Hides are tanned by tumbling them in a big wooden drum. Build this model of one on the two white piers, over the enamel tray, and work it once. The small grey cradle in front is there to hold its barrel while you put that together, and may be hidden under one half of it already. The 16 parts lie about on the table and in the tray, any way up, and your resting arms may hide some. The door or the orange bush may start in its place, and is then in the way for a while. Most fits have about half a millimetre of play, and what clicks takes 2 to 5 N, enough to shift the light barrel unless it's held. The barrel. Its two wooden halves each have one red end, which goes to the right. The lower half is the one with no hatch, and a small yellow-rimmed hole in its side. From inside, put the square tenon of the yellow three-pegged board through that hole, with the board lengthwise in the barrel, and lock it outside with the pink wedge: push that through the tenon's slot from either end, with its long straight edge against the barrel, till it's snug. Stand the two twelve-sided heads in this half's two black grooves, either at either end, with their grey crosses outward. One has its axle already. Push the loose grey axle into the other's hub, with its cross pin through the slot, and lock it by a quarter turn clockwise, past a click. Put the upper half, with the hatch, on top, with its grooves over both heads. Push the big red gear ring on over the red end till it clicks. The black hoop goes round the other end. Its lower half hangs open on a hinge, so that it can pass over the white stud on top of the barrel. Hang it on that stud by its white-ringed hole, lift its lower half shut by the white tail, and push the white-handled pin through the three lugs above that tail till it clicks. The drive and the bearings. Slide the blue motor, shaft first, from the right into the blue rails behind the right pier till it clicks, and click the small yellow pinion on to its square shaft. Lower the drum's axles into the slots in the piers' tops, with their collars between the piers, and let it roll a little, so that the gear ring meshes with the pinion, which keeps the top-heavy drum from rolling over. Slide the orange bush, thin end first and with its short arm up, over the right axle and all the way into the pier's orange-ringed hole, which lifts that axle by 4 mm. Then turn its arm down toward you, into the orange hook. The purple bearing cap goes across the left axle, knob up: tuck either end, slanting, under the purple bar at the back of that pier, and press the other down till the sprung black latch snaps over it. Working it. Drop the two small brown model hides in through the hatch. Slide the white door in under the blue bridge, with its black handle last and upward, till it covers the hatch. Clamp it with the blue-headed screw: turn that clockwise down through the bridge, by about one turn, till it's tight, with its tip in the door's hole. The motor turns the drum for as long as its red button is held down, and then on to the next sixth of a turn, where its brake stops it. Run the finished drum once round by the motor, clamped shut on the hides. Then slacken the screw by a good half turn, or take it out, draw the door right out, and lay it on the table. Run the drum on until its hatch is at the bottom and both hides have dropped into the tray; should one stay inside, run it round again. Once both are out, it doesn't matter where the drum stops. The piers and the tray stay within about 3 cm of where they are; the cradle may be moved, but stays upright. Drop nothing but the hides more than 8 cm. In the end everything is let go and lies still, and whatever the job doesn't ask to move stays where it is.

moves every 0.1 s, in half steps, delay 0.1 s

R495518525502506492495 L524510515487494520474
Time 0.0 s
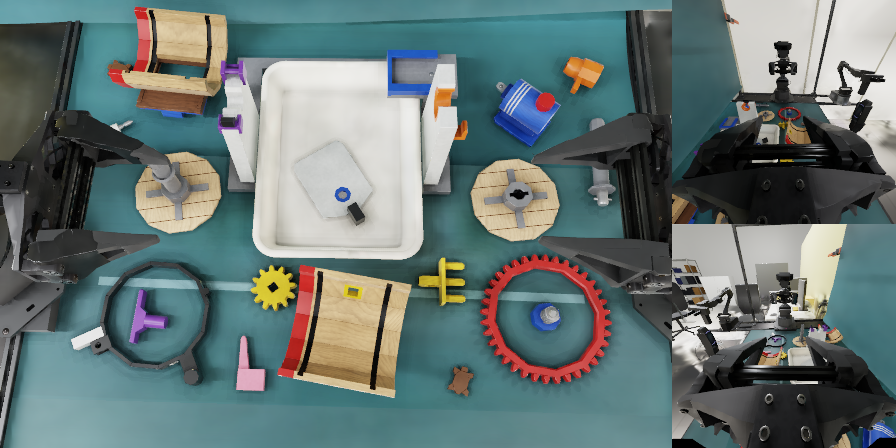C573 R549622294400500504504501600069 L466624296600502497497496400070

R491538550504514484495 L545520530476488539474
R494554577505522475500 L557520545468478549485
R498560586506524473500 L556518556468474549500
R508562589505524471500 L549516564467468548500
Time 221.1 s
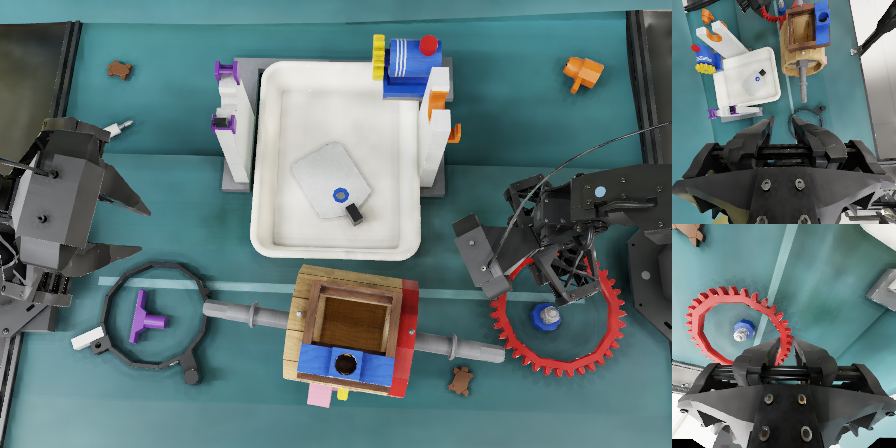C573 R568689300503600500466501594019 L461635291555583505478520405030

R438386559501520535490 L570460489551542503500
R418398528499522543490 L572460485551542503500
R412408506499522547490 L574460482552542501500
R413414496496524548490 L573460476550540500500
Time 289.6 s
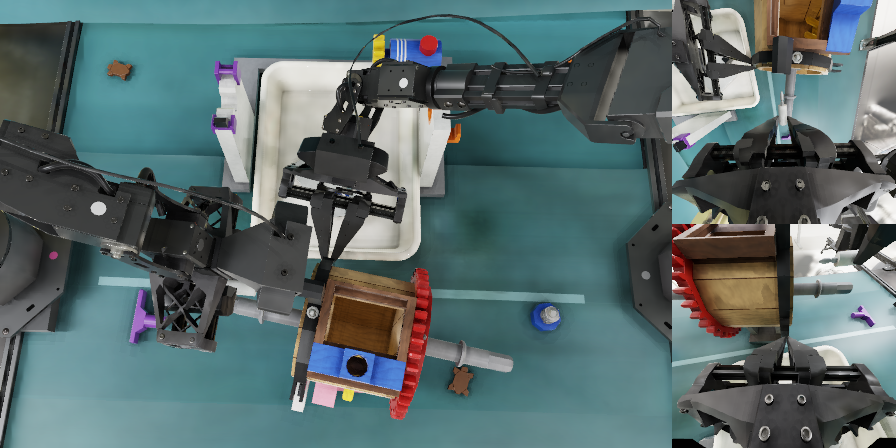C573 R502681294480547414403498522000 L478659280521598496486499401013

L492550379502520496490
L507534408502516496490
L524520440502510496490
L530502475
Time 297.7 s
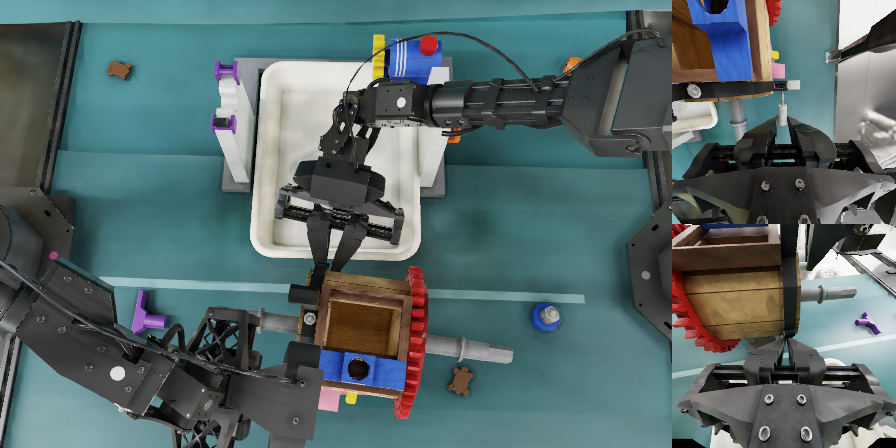C573 R501681287480547414403498522000 L482669255526596496485501401013

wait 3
L504500500
L507498499
L507498499
L510496499
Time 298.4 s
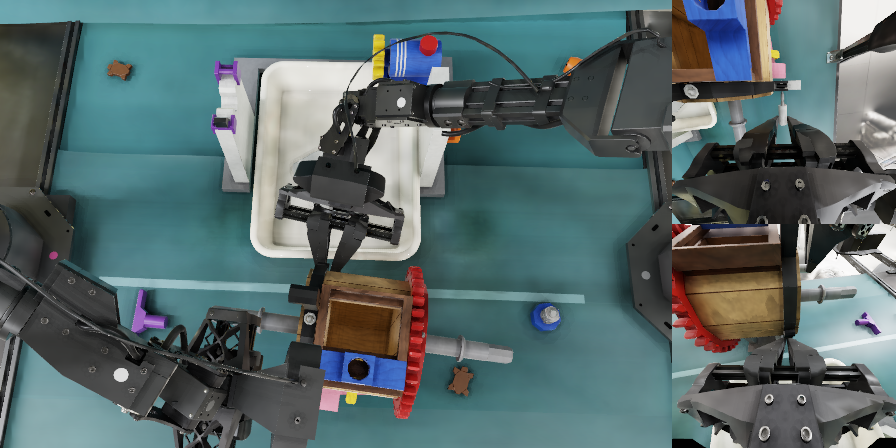C573 R501681287480547414403498522000 L482670255526597497485501401013

L510494499
L510492499
L511490497
L512490500
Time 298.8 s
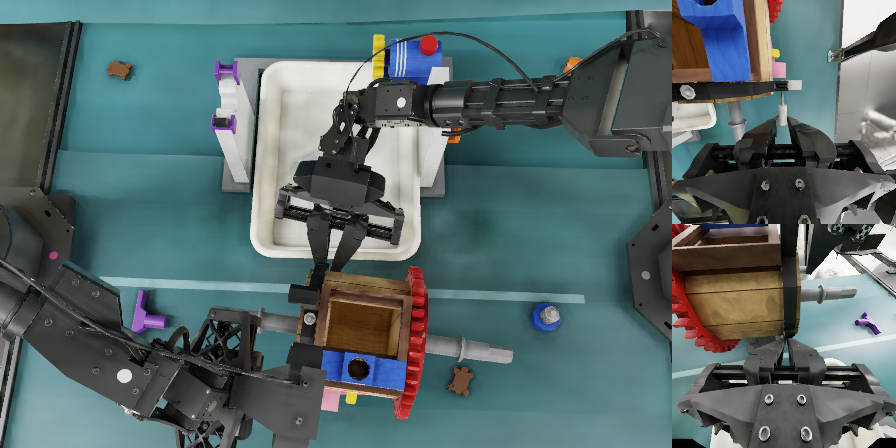C573 R501681287480547414403498522000 L482671255525597497485501401013

L511490497
L507492499
L505494498
L504496500
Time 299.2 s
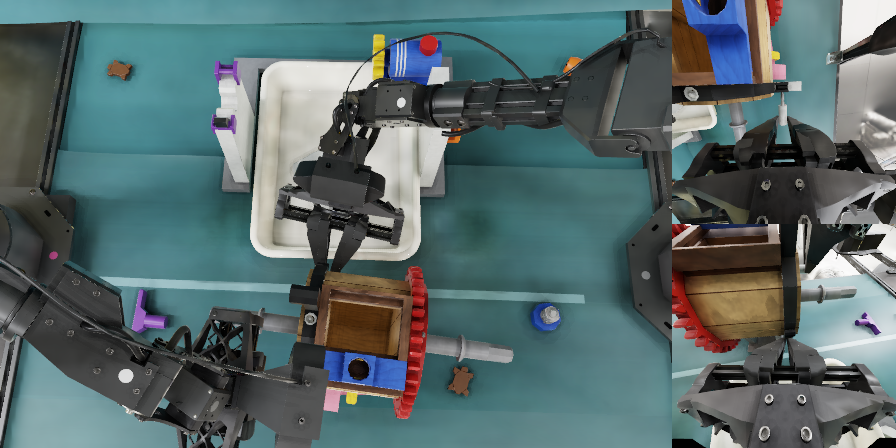C573 R501681287480547414402498522000 L483670255526597497486501401013

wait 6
L498498499500498500490
L497496496500494500490
L497496496
L498496499
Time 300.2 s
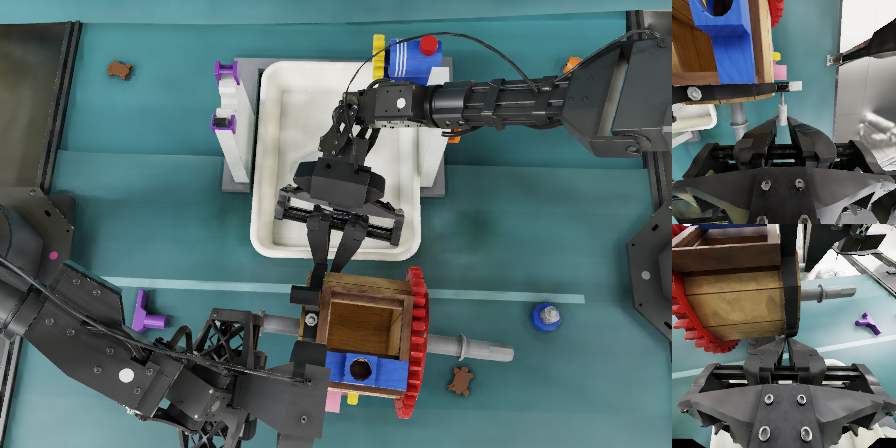C573 R501681287480547414402498522000 L483669255526597497487500401013

L497498496
L496498495
L497498496
L497498496
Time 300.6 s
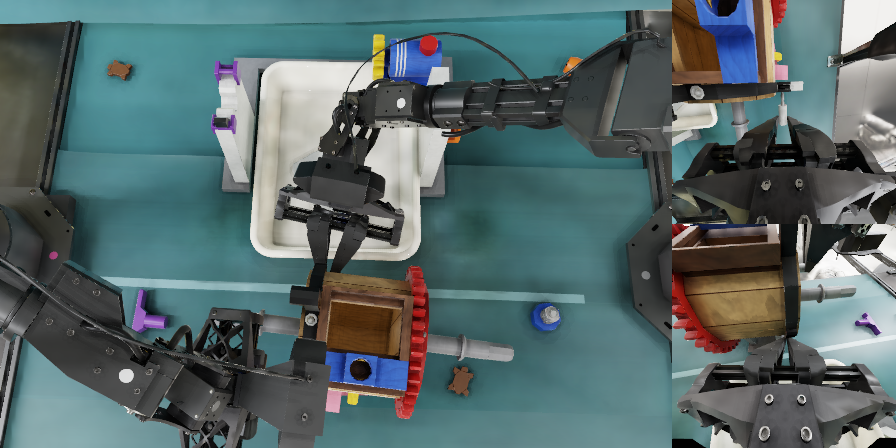C573 R501681287480547414402498522000 L484669255526597498488501401013

L497500496
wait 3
L497500496499500502490
L497498494499498502490
L497498494
L497500496
hold
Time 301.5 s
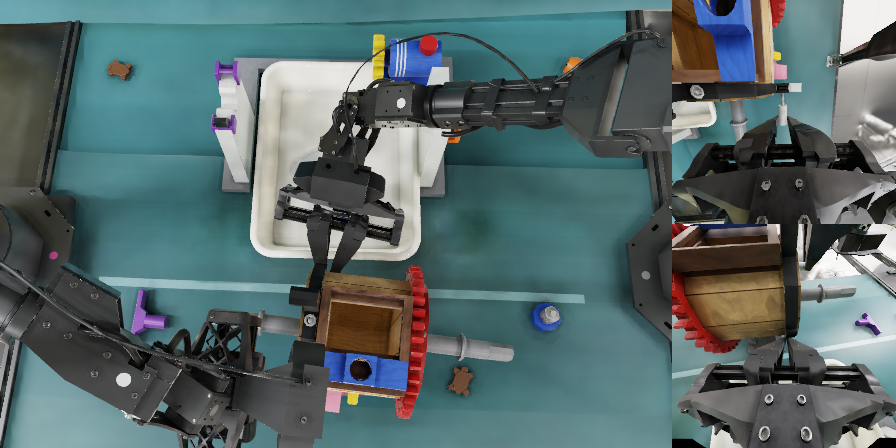C573 R501681287480547414402498522000 L483669255526597498489501401013

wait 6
L502502501
L504502500
L507502499
L508504498
L510502499
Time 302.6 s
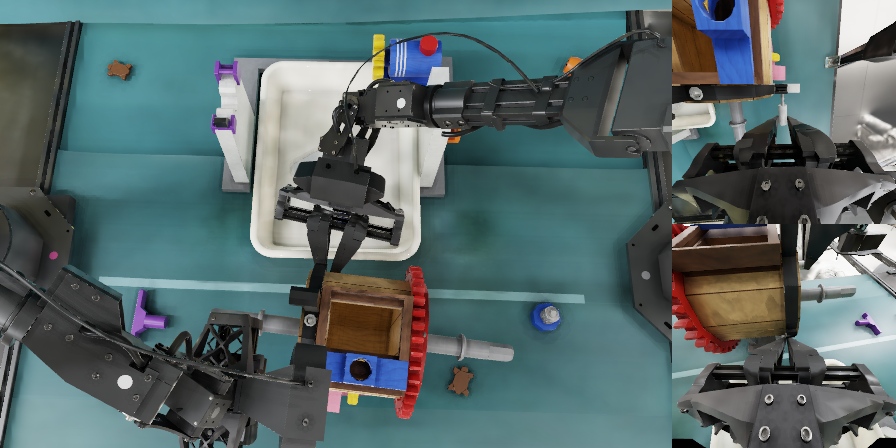C573 R501681287480547414402498522000 L484669254526597497489500401013

L513502501
L512502500
L506502501
hold
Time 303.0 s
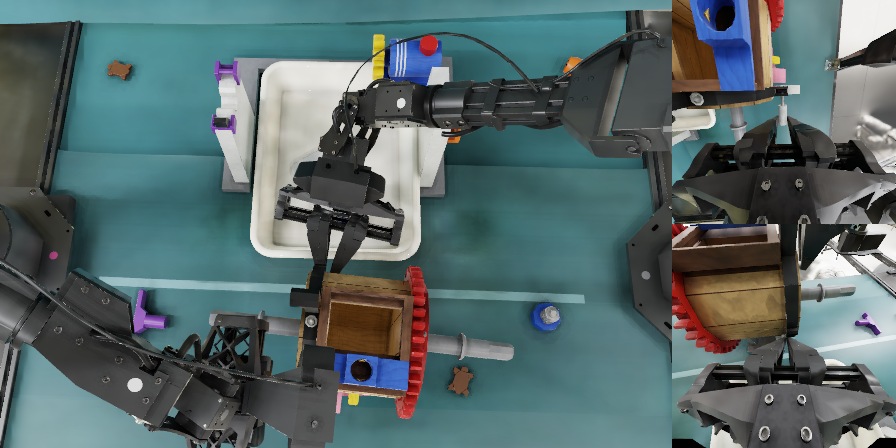C573 R501681287480547414402498522000 L485669254525597498490500401013

hold
hold
hold
hold
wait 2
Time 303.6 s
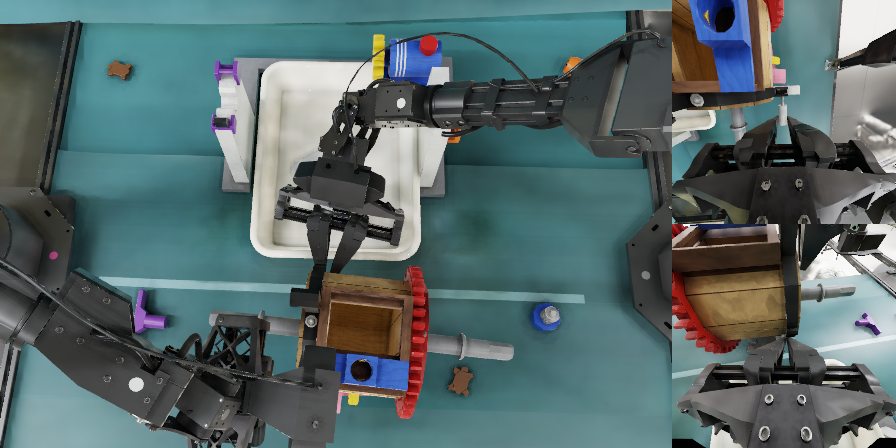C573 R501681287480547414402498522000 L485669254525597497489500401013

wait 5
R505484523
R511466547
R527430551501502498537
R536402547500502500537
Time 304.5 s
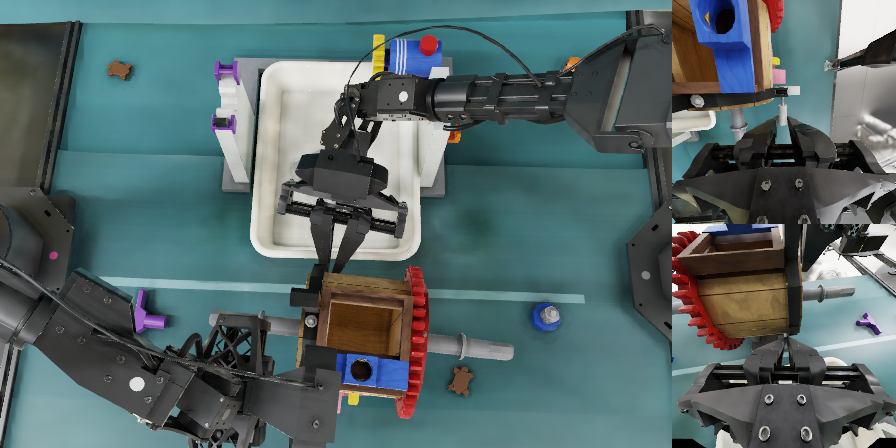C573 R502678290481547414402499521005 L486669254525597497489500401013

R553390516501508487526
R569396488500512470507
R573418463500518459500
R573438451499522452500
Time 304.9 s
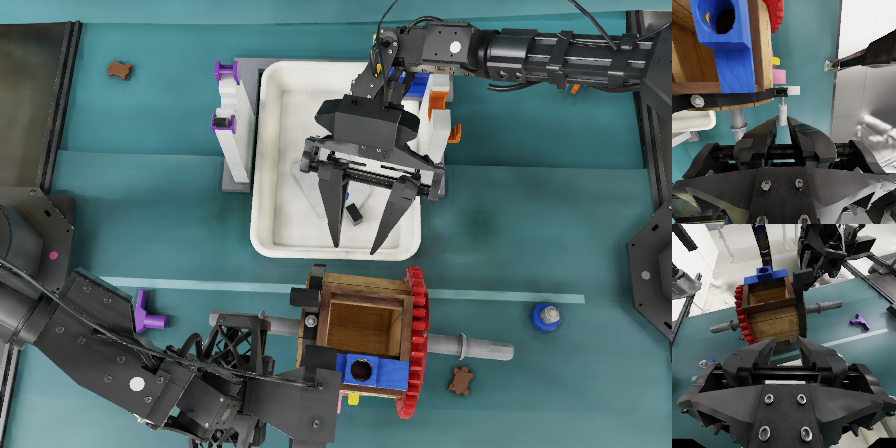C573 R511659293480549415405510528036 L486669254525597497489500401013

R574458445499524449500
R572464444500524450500
R570474452500522454500
R565482456501522457500
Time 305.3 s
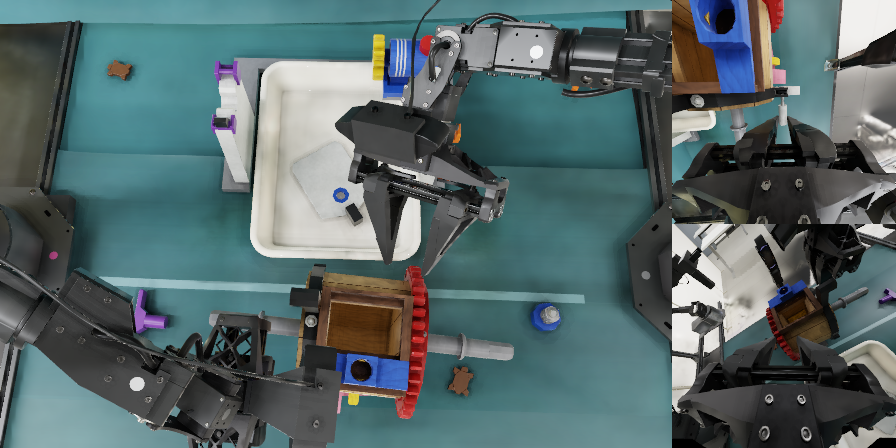C573 R524649284482554418418538543036 L486669254525597497489500401013

R557496467501524457500
R548510474501524457500
R535528487500526459500
R523540496501526457500
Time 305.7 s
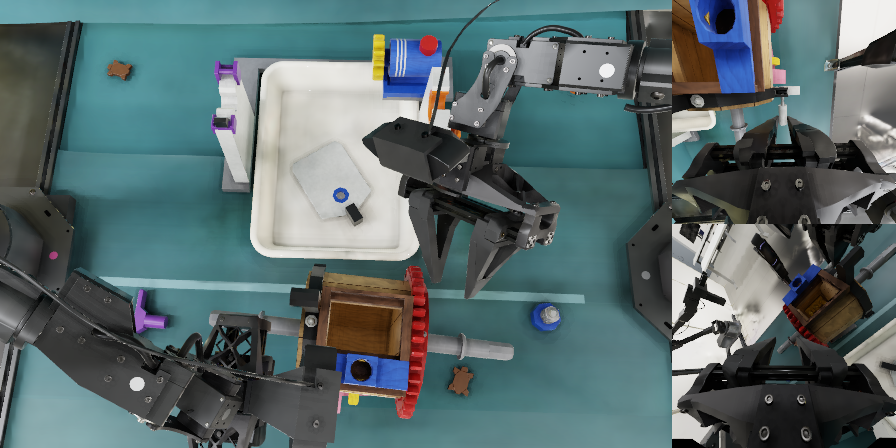C573 R534646279484559421438557554036 L486669254525597497489500401013

R515550506502528455500
R513556509501530453500
R515562510502534451500
R516566513501536448500
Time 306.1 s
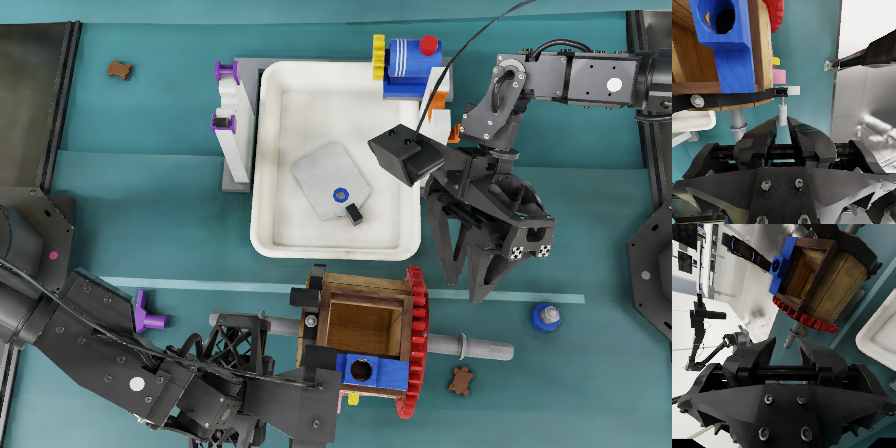C573 R537652280485563424467569564036 L486669254525597497489500401013

R540564502502534451500
R563560489502530455500
R569556465501518473500
R564552446500506488500
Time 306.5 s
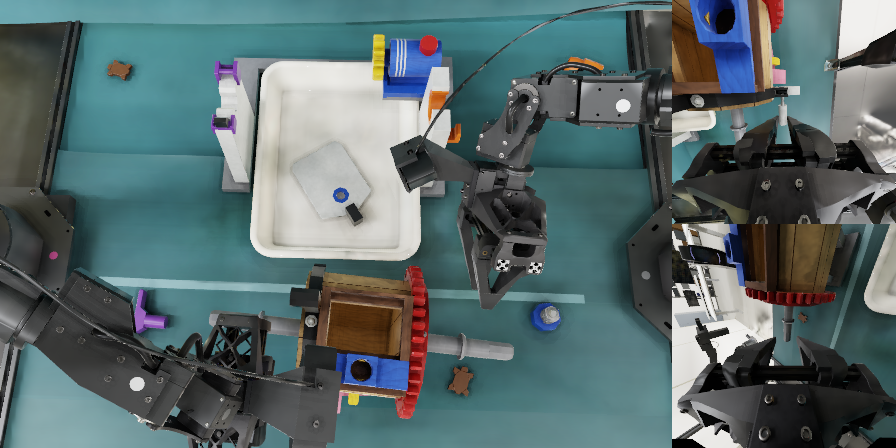C573 R545660279487568427500573568036 L486669254525597497489500401013

R538538457
R517524477
R505516496
R503514499
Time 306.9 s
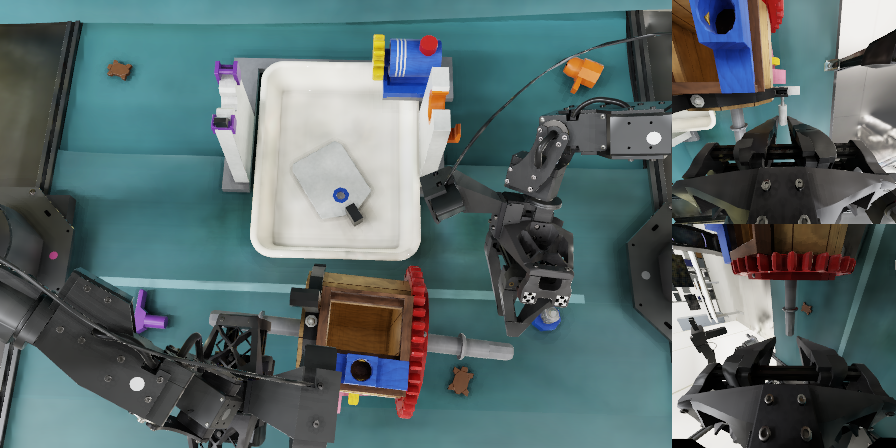C573 R551664273488568428503573568036 L486669254525597497489500401013

R503514499
R503512499
R501512498
R501508498
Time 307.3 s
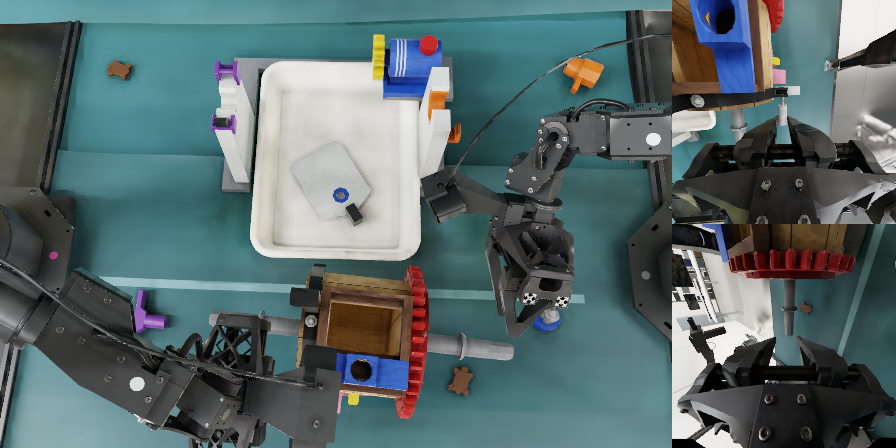C573 R551665273488568428503573568036 L486669254525597497489500401013

R501506498
hold
hold
hold
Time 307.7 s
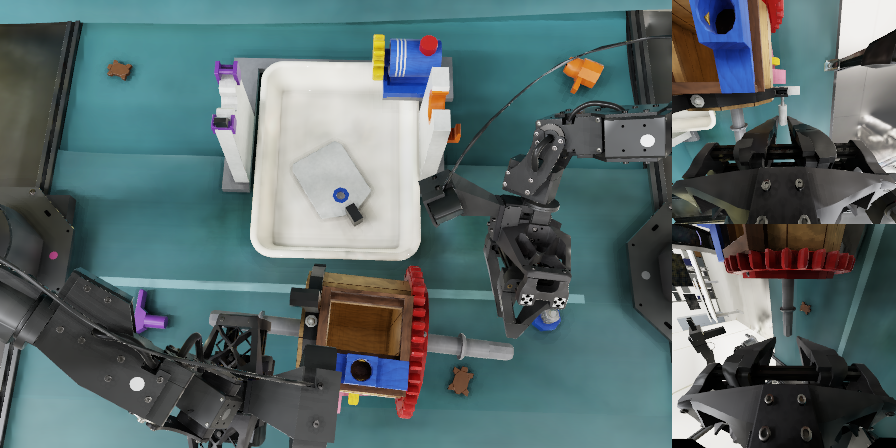C573 R551665273489568427504573568036 L486669254525597497489500401013

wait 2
R499514490
R497526480
R496528475501500503500
R494524478
R496514486
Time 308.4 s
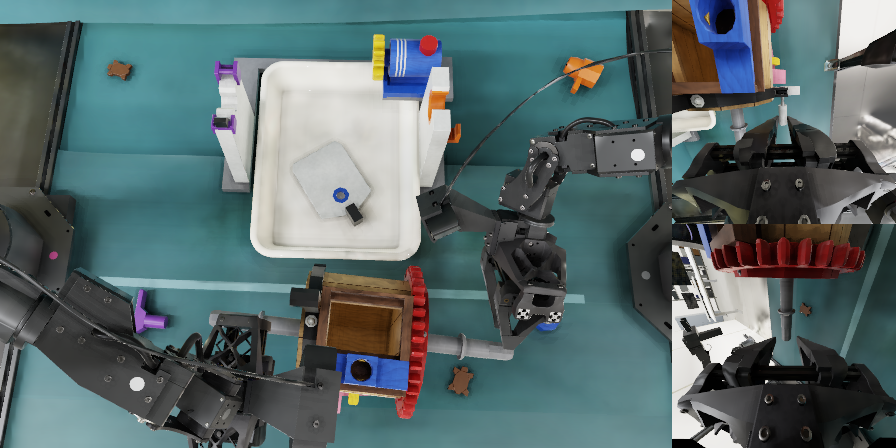C573 R551669270489568428503573568036 L486669254525597497489500401013

R497512489
R496510491
R496510486
R496510486
